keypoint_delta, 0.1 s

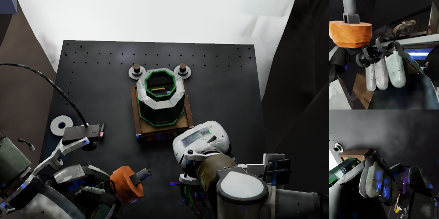R 66 627 169, -37 89 -26, 16 -22 -96, 12, tips 41 89 64, 42 50 69, 23 74 2, 36 73 -13, 47 71 -29. L -89 563 133, 40 86 32, 49 9 -87, 24, tips 34 -95 76, 32 -43 79, 25 -73 17, 41 -70 5, 56 -67 -8. Camera 701, 0 89 46, 100 0 0

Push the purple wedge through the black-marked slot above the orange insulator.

R502488494484487481476490505t500500500 L500500500488498521512502479t500500500i500501500
